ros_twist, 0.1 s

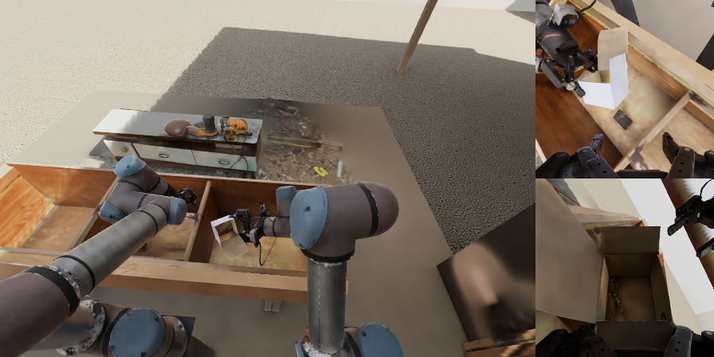R 427 146 440, 23 87 -43, 55 24 80, 77. L 409 310 543, 10 -35 -93, -65 69 -33, 78. Camera -75 -1 1329, 66 1 -75, 5 -100 3

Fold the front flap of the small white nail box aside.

right_twist: {linear: {x: 0.029, y: 0.007, z: -0.024}, angular: {x: -0.09, y: -0.11, z: 0.03}}
right_gripper: {position: 0.077}
left_twist: {linear: {x: -0.001, y: 0.001, z: -0.004}, angular: {x: 0.00, y: 0.00, z: 0.00}}
left_gripper: {position: 0.077}
